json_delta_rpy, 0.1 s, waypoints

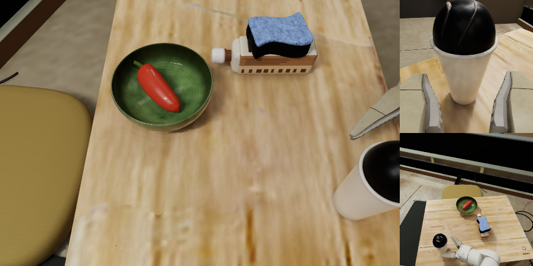R 386 92 109, 49 81 -33, 86 -52 2, 103. Camera 661 308 559, 2 -47 -88, -100 -6 0

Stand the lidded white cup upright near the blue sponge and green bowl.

{"arm": {"position": {"x": 14.1, "y": 30.3, "z": -22.3}, "rotation": {"roll": 0.8, "pitch": 1.2, "yaw": -1.1}}}
